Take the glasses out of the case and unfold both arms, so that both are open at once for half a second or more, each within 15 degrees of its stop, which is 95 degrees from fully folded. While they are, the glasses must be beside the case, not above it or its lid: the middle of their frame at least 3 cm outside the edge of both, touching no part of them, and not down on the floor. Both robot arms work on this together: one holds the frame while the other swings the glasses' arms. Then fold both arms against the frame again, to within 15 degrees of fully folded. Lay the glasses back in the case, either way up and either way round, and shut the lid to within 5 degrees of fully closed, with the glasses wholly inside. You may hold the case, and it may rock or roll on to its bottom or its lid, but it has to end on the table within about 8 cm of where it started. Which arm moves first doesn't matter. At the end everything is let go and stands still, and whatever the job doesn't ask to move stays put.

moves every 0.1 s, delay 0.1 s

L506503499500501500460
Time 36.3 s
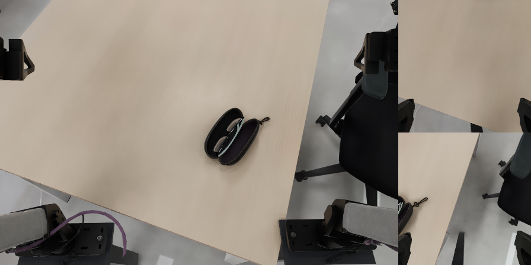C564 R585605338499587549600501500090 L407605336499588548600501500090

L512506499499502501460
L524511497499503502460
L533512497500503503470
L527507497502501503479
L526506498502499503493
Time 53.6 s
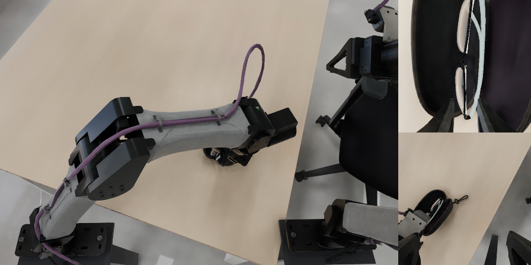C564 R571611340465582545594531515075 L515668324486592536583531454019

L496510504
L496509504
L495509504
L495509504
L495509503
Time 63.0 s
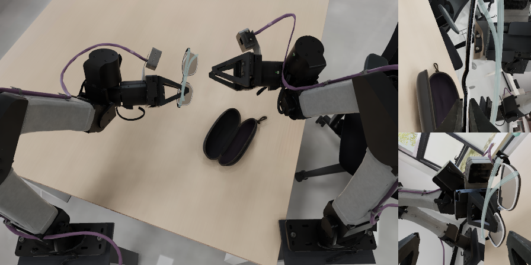C564 R504623347400495500496586551075 L492639347597518518524415454004

R484500503
R489500506499503501500
R490500507499503500500
R489500506
R490499504
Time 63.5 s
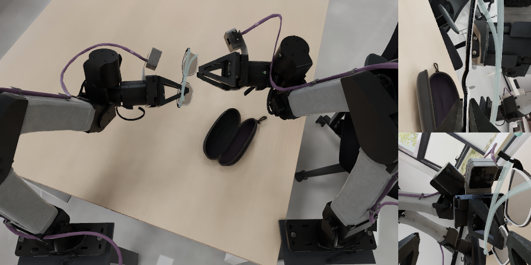C564 R497623348400495500495586551075 L492639347597518518524415454004

R491500504
R491502504
R491502504
R493501503499502500500
R496500503
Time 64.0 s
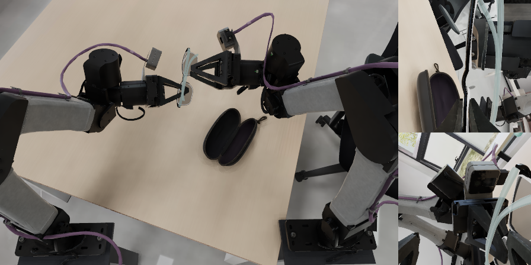C564 R494623348400495501496586550075 L492639347597518519525415454004

R499500503
R499500502
hold
hold
hold
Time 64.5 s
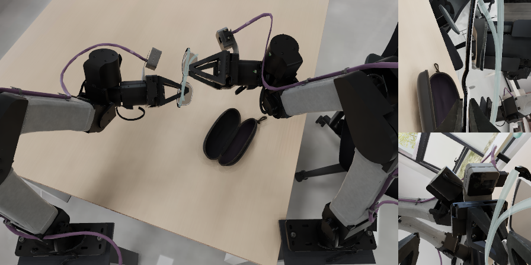C564 R494623349400495502496586550075 L492639347597518519525415454004

hold
R497500502500501500500
R493500504499502500500
R489500503
R488499502
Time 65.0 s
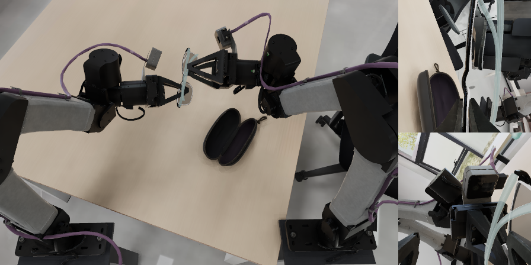C564 R492623350400495503497587550075 L492639347597518519525415454004

R488496500
R488494499
R495486491501500500500
R503479484
R510469476
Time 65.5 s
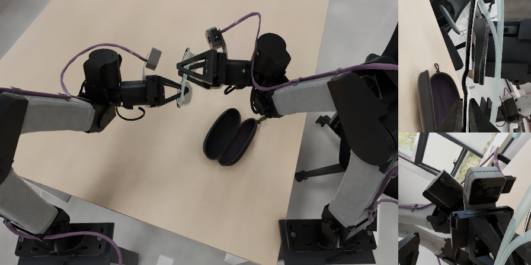C564 R487622348400496503498588548075 L492639347597518519525415454004

R513461468
R514458470
R513458475
R512465495
R511470512
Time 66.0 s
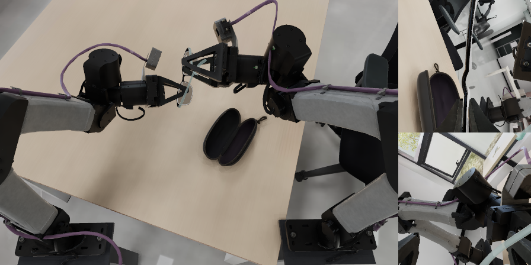C564 R491608341400495505498587549075 L492639346597517517523415453004

R510470521 L500502502
R510471523 L500502501
R506484512500496500500 L500502501
R504491501500496500500 L500502501
R501501487500496500500 L500502501
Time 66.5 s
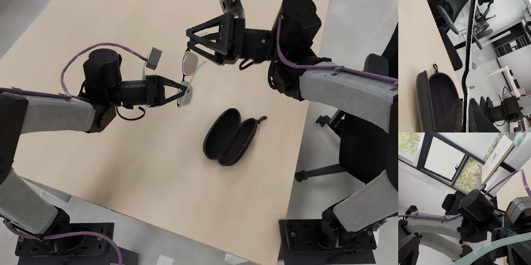C564 R493601349400495506499587549075 L492639347597517519524415453004

R499507478501497501500
R498516468501497501500
R496519460502498501500
R499505468505499503500 L500497500
R501498471507500504500 L501496500
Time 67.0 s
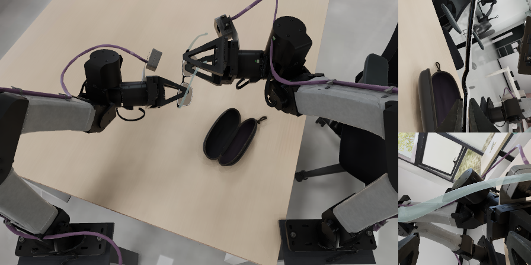C564 R491612340400499502500590544075 L492640347596519519526414456004

R501497470508501504500 L501496500
R500501463507501504500 L501496499
R499502460506500503500 L500496500
R501499464506501504500 L501497500
R502498470506501504500 L501497500
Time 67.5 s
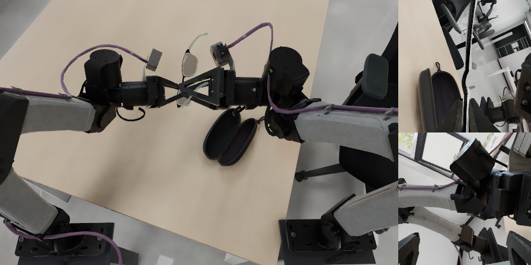C564 R489616327400498502499589545075 L492640347596519519526414456004

R503495479506502504500 L501497500
R504492488506502504500 L500497500
R505489494505501503500 L500497500
R511490496505500503500 L500498500
R515493497505500503500
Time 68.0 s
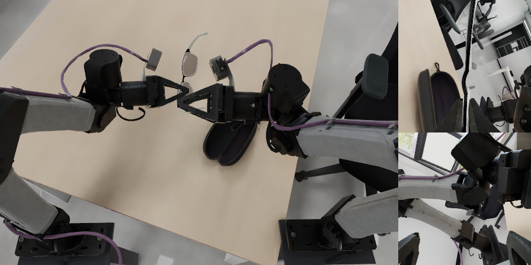C564 R489617323400498503499588547075 L492640347596518519525414455004

R518495497504500503500
R516495496504499503500
R514492494504498503500
R513491493504498503500
R515492493504498503500
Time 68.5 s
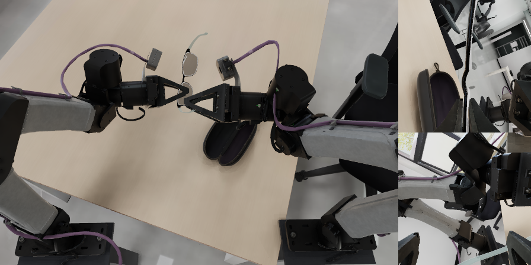C564 R493618324400497505500588547075 L492640347597518519525414455004

R515494494504498503500
R515494494503498503500
R512493493503498502500
R510493493503498502500
R508492492503498502500
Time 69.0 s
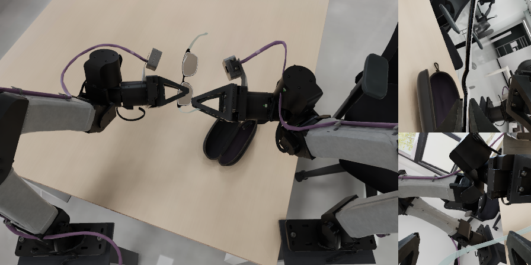C564 R496618325400497505499587549075 L492640347597518519525414455004

R507494493502498502500
R506494493502498502500
R506494494502499502500
R505494495
R503495496
